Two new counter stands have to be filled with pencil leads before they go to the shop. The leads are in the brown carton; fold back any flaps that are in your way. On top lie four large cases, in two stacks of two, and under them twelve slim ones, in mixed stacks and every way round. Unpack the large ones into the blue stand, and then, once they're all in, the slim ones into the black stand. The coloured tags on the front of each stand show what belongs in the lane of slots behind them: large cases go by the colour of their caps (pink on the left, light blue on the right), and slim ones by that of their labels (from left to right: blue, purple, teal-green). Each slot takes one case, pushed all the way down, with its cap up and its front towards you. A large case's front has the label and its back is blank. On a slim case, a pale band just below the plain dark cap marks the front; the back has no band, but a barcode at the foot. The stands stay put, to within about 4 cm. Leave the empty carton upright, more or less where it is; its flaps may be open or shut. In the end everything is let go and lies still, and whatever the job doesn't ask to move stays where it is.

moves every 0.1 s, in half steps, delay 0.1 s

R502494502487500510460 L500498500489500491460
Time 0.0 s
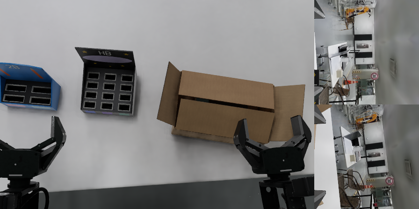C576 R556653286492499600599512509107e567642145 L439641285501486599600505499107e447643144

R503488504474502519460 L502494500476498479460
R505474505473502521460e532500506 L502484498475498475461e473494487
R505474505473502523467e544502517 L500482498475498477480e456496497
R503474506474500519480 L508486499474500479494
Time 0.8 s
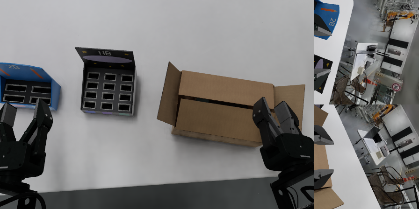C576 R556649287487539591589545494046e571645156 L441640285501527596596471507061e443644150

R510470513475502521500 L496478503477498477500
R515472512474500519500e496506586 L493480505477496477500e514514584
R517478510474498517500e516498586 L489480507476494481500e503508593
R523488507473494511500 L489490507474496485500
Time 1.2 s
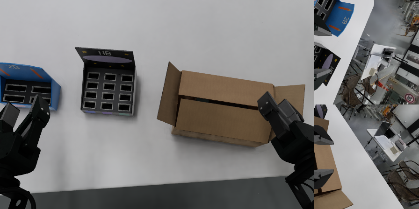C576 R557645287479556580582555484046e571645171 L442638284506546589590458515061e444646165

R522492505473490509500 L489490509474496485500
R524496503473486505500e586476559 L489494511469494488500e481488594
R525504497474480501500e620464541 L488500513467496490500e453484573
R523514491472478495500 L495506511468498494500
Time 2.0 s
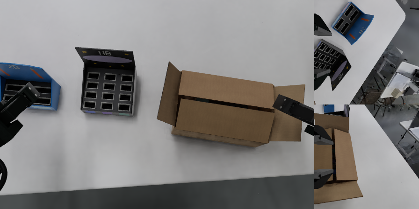C576 R563646284461578549584552484046e600633190 L439638287509576564583458538061e421638187

R513510491482486498500 L500512502478500499500
R510506497486488498500e552452518 L498508502482500500500e424446513
R508502501494496497500e539466509 L498506502492500503500e459470507
R508502501
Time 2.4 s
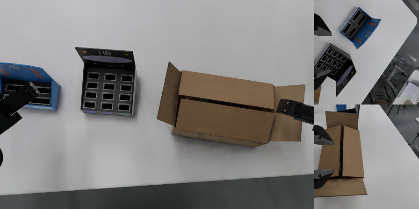C576 R565648283459582539585550485046e609626193 L439639287509583555582463542061e406629188

hold
hold
hold
R502528502502498514500
R503558506503498529500
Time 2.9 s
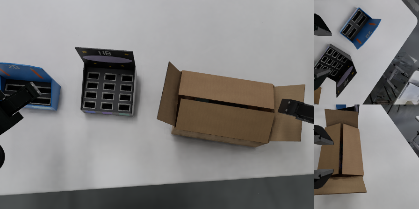C576 R564649284455580540584554488046e609626192 L439639287509583555583463542061e405629189

R510550503499502522500
R507544505499502522500
R503548508503500525500e497504494
R503542504500500518500e509496493
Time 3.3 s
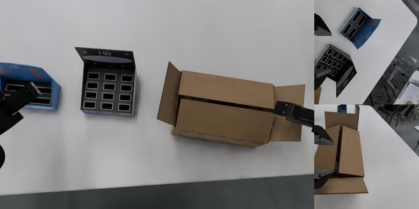C576 R564660285440569540572568489046e606629191 L439639287509583555583463542061e405629189

R502534500499500508500
R492532501499500506500
R490524501
R492518501e513492495
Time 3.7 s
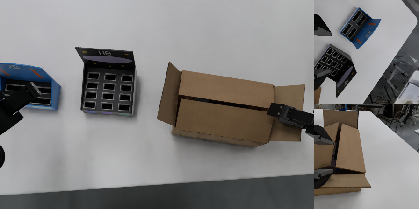C576 R564666286438567540569571488046e607629190 L439639287509583555583463542061e405629189

R490514503e519488494
R490516497
R490512499
R490510501
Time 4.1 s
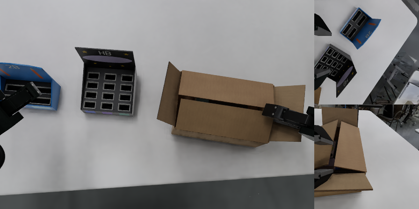C576 R562669286438567540569571488046e608628189 L439639287509583555583463542061e405629189

R488508503
R486508502
R492504501e506496499
R496500502e508494499
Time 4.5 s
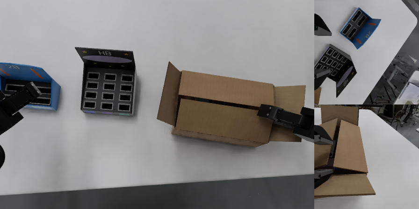C576 R560670286437567540569572488046e607629189 L439639287509583555583463542061e405629189

hold
hold
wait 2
R493480491498498500500
R488460482496494500500
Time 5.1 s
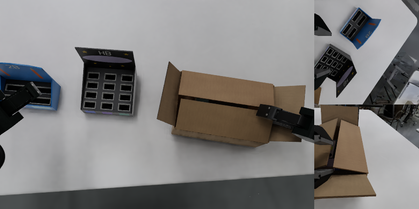C576 R559669285437567539569571488046e608628189 L439639287509583555583463542061e405629189

R484462468497494492500
R477468459496498485500
R470486448495498477500
R467500442495498471500
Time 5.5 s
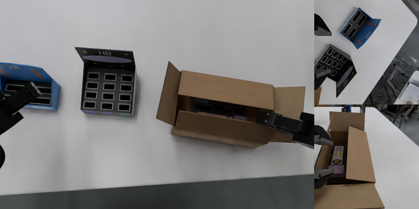C576 R556662278445575536577563486046e610628186 L439639287509583555583463542061e405629189

R469516438494496469461
R473528436492496467461
R473534456498500468474
R467538472503502472493
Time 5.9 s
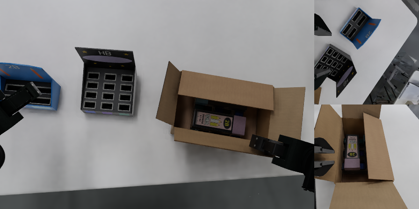C576 R552667268466588533590541485006e608630182 L439639287509583555583463542061e405629189

R470526515510504481500e479514508
R476514551516506486500e477510527
R486502549513504491500
R486512547513504495500
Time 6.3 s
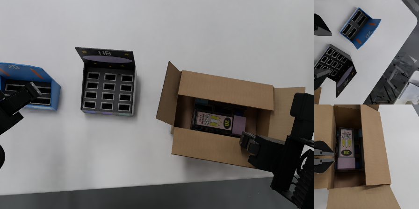C576 R547671274477588542594532485004e604633183 L439639287509583555583463542061e405629189

R493524562519506494500
R490522547515504496500
R491522539508504497500
R493526545510504497500
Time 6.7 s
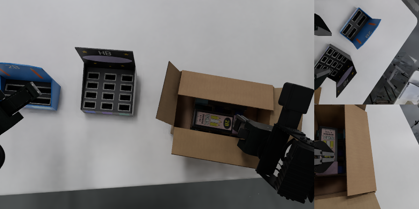C576 R546675285482583552594530485004e600634187 L439639287509583555583463542061e405629189

R493512541506502499500
R494496532
R500472532
R502458530
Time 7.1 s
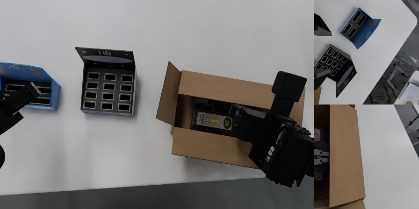C576 R545675292483582554594529485004e597634192 L439639287509583555583463542061e405629189

R507454539500498498500
R511458546500496498500
R510466548496486498500
R509476545493474495500
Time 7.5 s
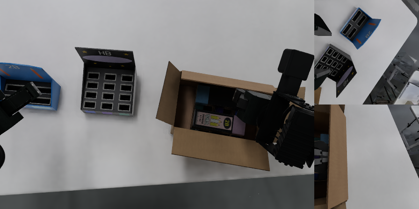C576 R546668299481584551595529490004e597629202 L439639287509583555583463542061e405629189

R514482548493470493500
R517488546491466491500
R519496545491466489500
R519496545493466489500
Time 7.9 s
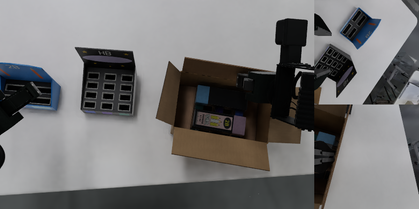C576 R548667307473588540596524512004e597618217 L439639287509583555583463542061e405629189

R515504540493466487500
R515508540494466485500
R510512533495464487500
R511514529497464488500
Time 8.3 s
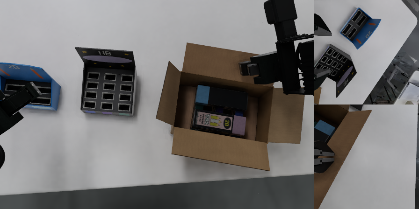C576 R550670314470591528591518537004e594604229 L439639287509583555583463542061e405629189

R503510512502464486540
R494502497506464485540
R488494484510464487537
R485488476510464487519
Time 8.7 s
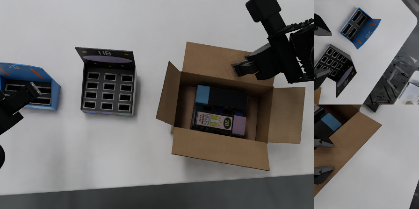C576 R549671314472593523580509560045e594597233 L439639287509583555583463542061e405629189

R481486472510464487508
R477484471512464487500
R481490470511464489500
R481496470511464489500
